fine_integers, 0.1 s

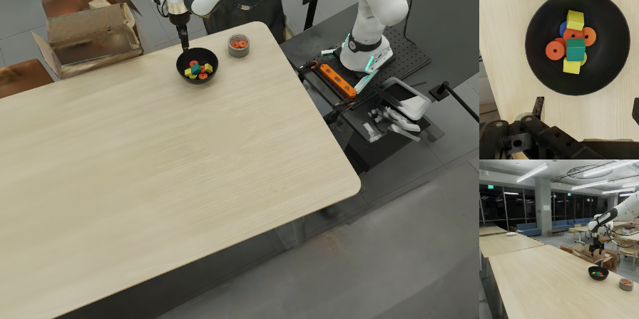R 623 -321 192, 0 0 -100, 32 95 0, 84. Camera 1014 682 1303, -25 -38 -89, -85 53 0
62251,-32073,19226,-5137,-30946,-28,8420

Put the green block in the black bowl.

done
